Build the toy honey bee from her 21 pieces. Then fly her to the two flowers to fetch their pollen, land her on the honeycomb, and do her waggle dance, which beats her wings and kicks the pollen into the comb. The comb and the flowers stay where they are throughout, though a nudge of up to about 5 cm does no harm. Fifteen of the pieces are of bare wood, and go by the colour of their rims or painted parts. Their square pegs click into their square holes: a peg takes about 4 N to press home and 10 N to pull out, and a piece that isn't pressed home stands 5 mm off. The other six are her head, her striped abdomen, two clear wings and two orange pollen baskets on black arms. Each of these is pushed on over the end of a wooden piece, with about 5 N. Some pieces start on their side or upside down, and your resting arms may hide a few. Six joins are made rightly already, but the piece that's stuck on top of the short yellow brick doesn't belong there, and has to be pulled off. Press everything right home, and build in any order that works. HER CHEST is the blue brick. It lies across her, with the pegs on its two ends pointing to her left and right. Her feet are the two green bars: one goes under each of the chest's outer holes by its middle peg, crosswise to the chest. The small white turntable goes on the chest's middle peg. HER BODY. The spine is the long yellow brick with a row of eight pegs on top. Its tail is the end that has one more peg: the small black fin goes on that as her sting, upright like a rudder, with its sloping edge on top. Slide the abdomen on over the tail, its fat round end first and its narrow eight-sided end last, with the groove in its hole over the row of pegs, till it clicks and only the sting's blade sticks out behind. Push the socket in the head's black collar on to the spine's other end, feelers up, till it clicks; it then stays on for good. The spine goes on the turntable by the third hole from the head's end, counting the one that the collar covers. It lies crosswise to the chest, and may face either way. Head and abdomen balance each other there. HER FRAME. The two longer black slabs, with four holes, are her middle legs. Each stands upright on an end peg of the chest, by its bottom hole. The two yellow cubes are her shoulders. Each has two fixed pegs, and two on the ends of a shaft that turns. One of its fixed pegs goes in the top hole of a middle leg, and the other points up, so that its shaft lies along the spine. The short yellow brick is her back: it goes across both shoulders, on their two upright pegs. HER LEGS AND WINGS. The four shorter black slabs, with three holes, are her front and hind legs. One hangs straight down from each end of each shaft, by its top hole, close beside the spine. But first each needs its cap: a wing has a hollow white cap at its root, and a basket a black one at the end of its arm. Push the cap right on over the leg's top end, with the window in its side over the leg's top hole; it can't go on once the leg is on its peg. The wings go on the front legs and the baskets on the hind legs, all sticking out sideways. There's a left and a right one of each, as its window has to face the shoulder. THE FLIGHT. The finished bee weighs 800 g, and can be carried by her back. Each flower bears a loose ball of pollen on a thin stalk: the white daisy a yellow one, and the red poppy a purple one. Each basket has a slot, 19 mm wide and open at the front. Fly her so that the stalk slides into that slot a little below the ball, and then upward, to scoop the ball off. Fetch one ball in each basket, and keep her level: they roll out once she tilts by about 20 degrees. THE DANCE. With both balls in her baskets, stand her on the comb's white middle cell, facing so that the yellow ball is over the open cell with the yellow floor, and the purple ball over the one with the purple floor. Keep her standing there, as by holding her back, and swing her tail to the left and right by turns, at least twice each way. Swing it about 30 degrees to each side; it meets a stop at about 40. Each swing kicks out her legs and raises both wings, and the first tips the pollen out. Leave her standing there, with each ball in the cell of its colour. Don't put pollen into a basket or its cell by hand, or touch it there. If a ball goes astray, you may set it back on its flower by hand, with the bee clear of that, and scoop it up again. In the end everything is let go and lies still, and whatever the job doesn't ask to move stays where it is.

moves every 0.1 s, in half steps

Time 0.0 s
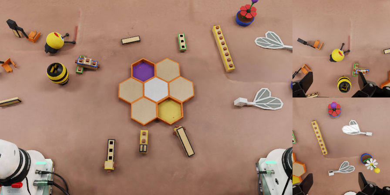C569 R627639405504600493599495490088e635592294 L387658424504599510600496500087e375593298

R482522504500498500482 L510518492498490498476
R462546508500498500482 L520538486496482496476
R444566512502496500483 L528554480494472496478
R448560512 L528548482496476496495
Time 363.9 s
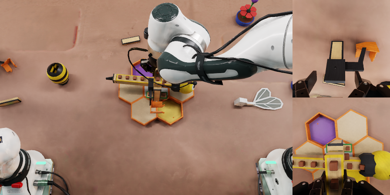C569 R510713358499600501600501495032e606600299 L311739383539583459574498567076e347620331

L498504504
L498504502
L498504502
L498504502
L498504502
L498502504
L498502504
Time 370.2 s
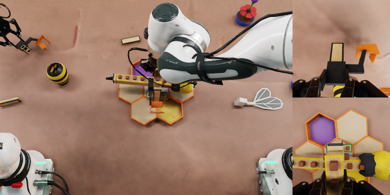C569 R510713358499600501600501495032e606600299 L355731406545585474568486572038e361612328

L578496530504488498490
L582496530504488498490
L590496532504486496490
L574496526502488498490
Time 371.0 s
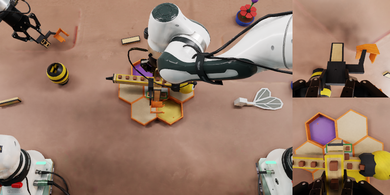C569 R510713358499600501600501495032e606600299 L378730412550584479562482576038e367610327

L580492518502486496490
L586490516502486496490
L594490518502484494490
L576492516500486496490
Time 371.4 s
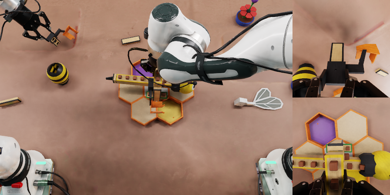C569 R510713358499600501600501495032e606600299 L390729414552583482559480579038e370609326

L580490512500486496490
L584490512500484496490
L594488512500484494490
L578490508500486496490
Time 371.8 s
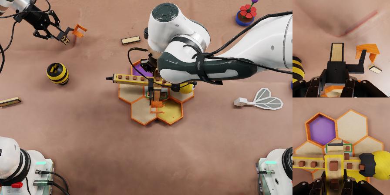C569 R510713358499600501600501495032e606600299 L402728415555582484555479581038e372608325

L580488506500486496490
L584488504498484496490
L594486502498482494490
L576488502498484494490
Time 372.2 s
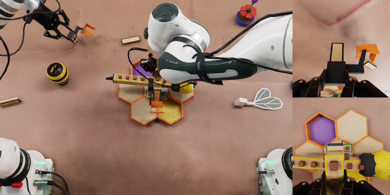C569 R510713358499600501600501495032e606600299 L414727414557581487551478583038e375607323

L580488498498484494490
L582486496498484494490
L592484494496482494490
L576486496496486496490
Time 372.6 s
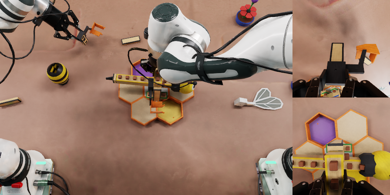C569 R510713358499600501600501495032e606600299 L425725413560579489546478586038e378606322

L580486492496484496490
L582486490496484494490
L592484486494482494490
L574486488496484496490
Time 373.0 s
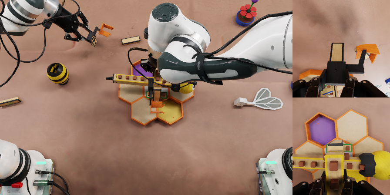C569 R510713358499600501600501495032e606600299 L437724410562578490541479589038e381605320

L576486484494484496490
L580484482494482494490
L588484476492480494490
L572486482494484496490
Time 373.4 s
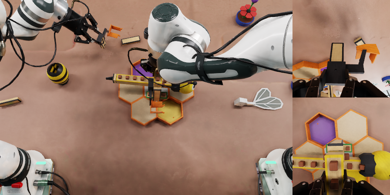C569 R510713358499600501600501495032e606600299 L448723406564576491536480591038e383604318

L574486476494484496490
L576484474492482494490
L584482468490480494490
L568484474492484496490
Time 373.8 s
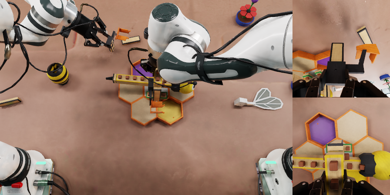C569 R510713358499600501600501495032e606600299 L459722401566575492530483594038e386602316

L570484468492482496490
L572484466490482496490
L580484458488480494490
L566484466490482496490
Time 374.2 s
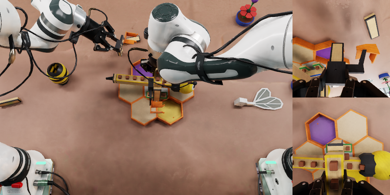C569 R510713358499600501600501495032e606600299 L469721395567574493525486596038e388601313

L566486460490482496490
L566484456490482496490
L572484448488480496490
L558486458490482498490
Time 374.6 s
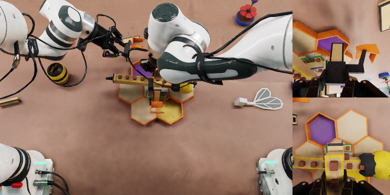C569 R510713358499600501600501495032e606600299 L478721388569572494518490598038e390600310

L558486452488482498490
L560486448486480498490
L564484442486480496490
L552486456490484498490
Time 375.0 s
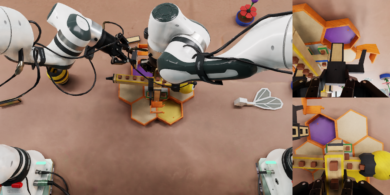C569 R510713358499600501600501495032e606600299 L485720381569572495513495599038e392599307

L548486458492486498490
L544486464492488498490
L542486466492488498490
L538486470494490498490
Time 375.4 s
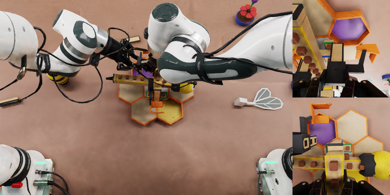C569 R510713358499600501600501495032e606600299 L491720373569572495509498600038e393598305

L534486476496492498490
L530486480496492498490
L528486484496492498490
L526486486498492498490
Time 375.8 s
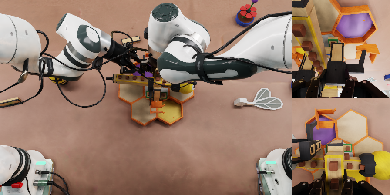C569 R510713358499600501600501495032e606600299 L494720370569572495508499600038e394598304

L526486486498494498490
L526486486498494496490
L526484486498494496490
L524486492498494498490
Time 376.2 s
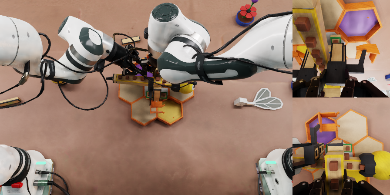C569 R510713358499600501600501495032e606600299 L496720367569572495508499600038e394598303

L520486496498494498490
L516486500498494498490
L514486502498494498490
L514486502498494496490
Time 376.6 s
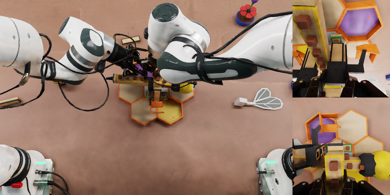C569 R510713358499600501600501495032e606600299 L497720367569572495508499600038e395598303

L514486502498494496490
L514486500498494498490
L510490502
L506492502
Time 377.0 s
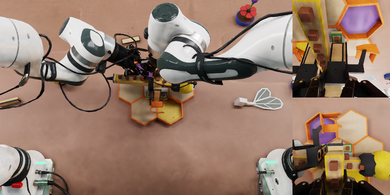C569 R510713358499600501600501495032e606600299 L498719366570572496506499600038e395598302

L504496504
L502500504
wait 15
L502504496
L500506492498500498490
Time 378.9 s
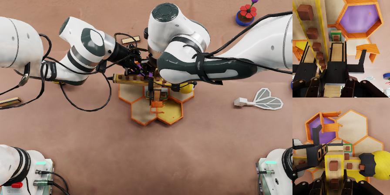C569 R510713358499600501600501495032e606600299 L498719367570571497505500600038e395598302

L500506490
L502506490
L502504490
L502504490
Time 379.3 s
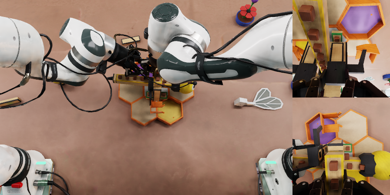C569 R510713358499600501600501495032e606600299 L498719367570571497503501600038e395598303

L500502490
L500500492
L500500492
L500500492
L500500492
L498500494
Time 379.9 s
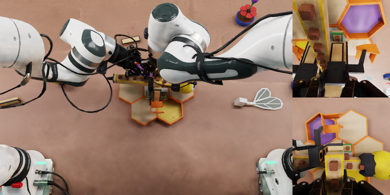C569 R510713358499600501600501495032e606600299 L499719366571571497504501600038e395598303

L498500494
L498502496
L496502496
L496502496
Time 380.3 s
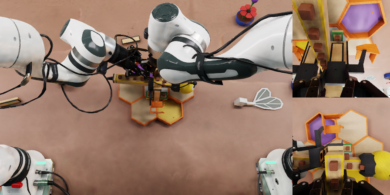C569 R510713358499600501600501495032e606600299 L499719366571571496505500600038e395598303

L496500496
L496500498
hold
hold
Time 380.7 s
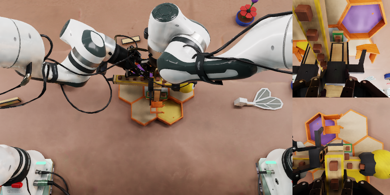C569 R510713358499600501600501495032e606600299 L499720366571571496505500600038e395598303

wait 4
L500498498
L500500498
L502500496
L502500496
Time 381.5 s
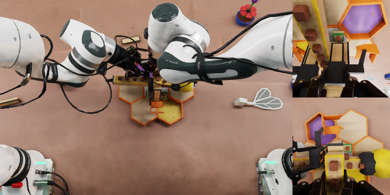C569 R510713358499600501600501495032e606600299 L499720365571571496505500600038e395598303

L504500498
hold
hold
L504500500
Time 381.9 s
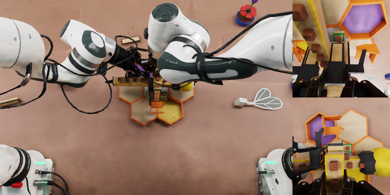C569 R510713358499600501600501495032e606600299 L499720365571571496505501600038e395598303

L504500500
L506500500
L506500502
L504500502
L504500502
L506500502
L506500502
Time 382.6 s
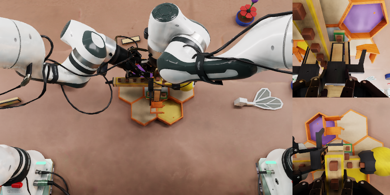C569 R510713358499600501600501495032e606600299 L499720365571571496505500600038e395598302

L506500502
L506500502
L506500502
L506500502
L506500502
L508500502
L506500502
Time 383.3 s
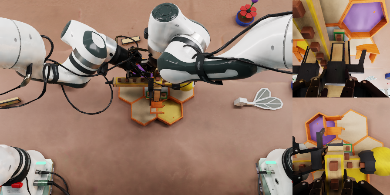C569 R510713358499600501600501495032e606600299 L500720365571571496505500600038e395598302

L506502502
L506504502
L506504502
L508504502
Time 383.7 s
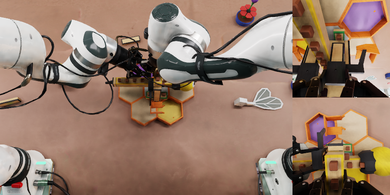C569 R510713358499600501600501495032e606600299 L500720365571571496505500600038e395598303

L508502502
L508500502
L508500502
L508498502
L506498502
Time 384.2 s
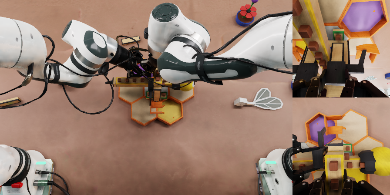C569 R510713358499600501600501495032e606600299 L500720365571571496505500600038e396598303

L504500500
hold
L496502500
L496500500
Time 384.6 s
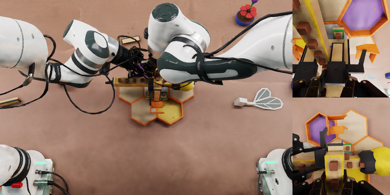C569 R510713358499600501600501495032e606600299 L502720365571570496505500600038e396599303

L496500500
L496500500
L496500500
L496500500
L496500498
L496500498
L496500498
L496500498
L496500498
L496500498
L496500498
L496500498
L496500498
L496500498
L496500498
L496500498
R498504498 L506500498
R496502498 L514500498
R490502498500500502490 L524498496504502504490
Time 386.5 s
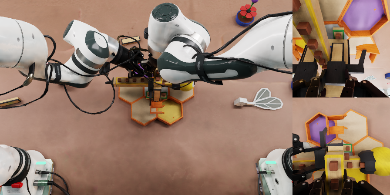C569 R510713358499600501600501495032e606600299 L502720365571571497505500600038e396599303

R482500498 L532496494506504504490
R478500498500498504490 L538494492502506500490
R474498496 L540492492496508492490
R474498496 L538492492492504490490
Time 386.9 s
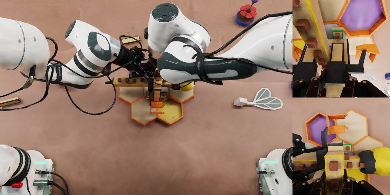C569 R510713358499600501600501495032e606600299 L502720365569572498505498600038e397599303

R474498498 L538492492488500488490
R474498498 L538492492492498492490
R474498498 L538492492494496496490
R480500498 L530494494496500496490
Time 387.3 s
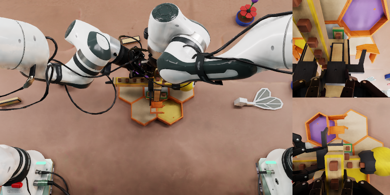C569 R510713358499600501600501495032e606600299 L503720365569572497504500600038e397599303

R484500498 L524496496498502496490
R484500498 L524496496498504494490
R488502498500500502490 L518498496498504496490
R494502500 L512498498
R498504500498500500490 L506500500
R502504500 L502502500
R502504500 L502502500500502496490
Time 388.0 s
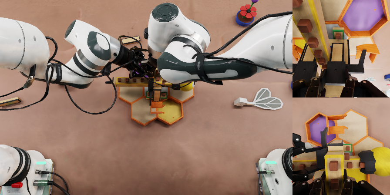C569 R510713358499600501600501495032e606600299 L502720365569572497504500600038e397599303

R502504500
R502504500
R502504500
R502504500
R502504500
R502504498
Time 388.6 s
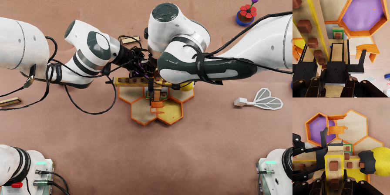C569 R510713358499600501600501495032e606600299 L502720365570572497504500600038e397599303

R502504498
R502504498 L504500500
R502504498 L504500500
R502504498 L506500500
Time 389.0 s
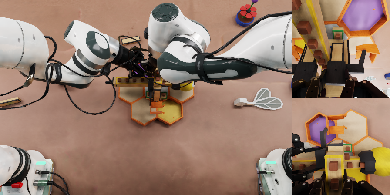C569 R510713358499600501600501494032e606600299 L502720365570571497504500600038e396599303

R502504498 L506500500
R502504498 L506500498
R500504498 L508498498500502500490
R498504498 L526494494500506496490
R496504498 L544490490500510494490
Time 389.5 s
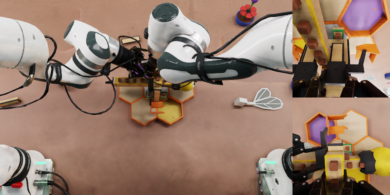C569 R510713358499600501600501495032e606600299 L502720365570571497504500600038e396599303

R496502498 L554488486494506492490
R494502498 L560484484490502490490
R492502498 L552484484494500494490
R490502498 L552484482498498500490
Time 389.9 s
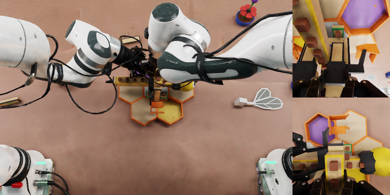C569 R510713358499600501600501494032e606600299 L504720365571570496505500600038e397599304

R490502498 L550484484502502500490
R490502498 L550484484504506502490
R490504498 L538488486500504500490
R490504498 L526492488496502498490
